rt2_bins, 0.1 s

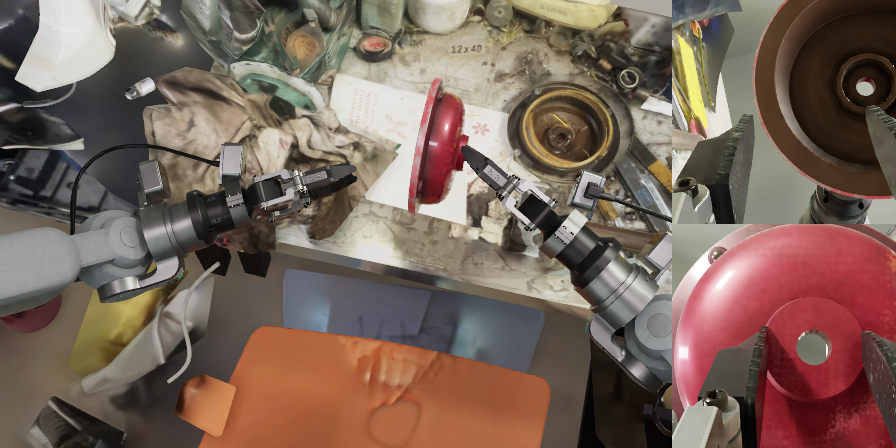R 527 -72 253, 49 87 9, 36 -11 -93, 40. L 497 62 196, 47 -88 9, -17 0 98, 45. Camera 118 -8 1098, 33 7 -94, 22 -98 0

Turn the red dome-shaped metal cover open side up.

0 128 127 128 130 128 127 255 128 128 128 128 128 128 143
